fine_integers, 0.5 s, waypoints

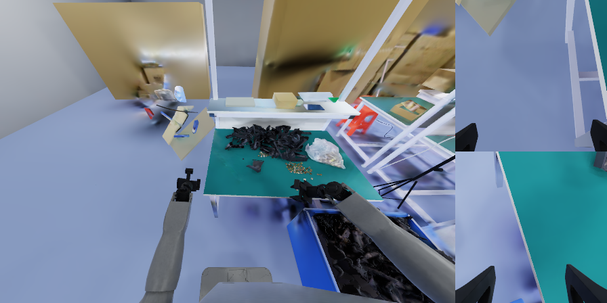R 486 -304 135, 36 51 -78, 92 -34 20, 55. L 595 305 83, 78 11 -62, 1 -99 -17, 89. Base. Camera 157 60 817, 69 0 -72, 0 -100 0
48649,-30370,13471,-22341,-16708,-9314,5528,59541,30542,8280,-26945,979,-12859,8920,0,0,0

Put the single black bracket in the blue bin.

48675,-30377,13483,-22341,-16708,-9314,5477,59555,30542,8294,-26943,978,-12864,8901,2398,-70,269
